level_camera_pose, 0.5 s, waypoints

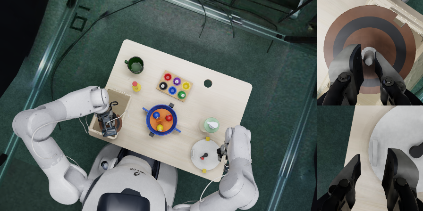R 343 1441 -161, -7 87 -50, -99 0 14, 27. L -252 1400 21, 10 89 -45, -98 1 -21, 13. Camera 1535, 0 100 8, 100 0 0
R586860210493587450401500514027 L437850255510589455402501479013

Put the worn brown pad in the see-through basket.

R585860210493587451401499513028 L432853259509588454402500482000
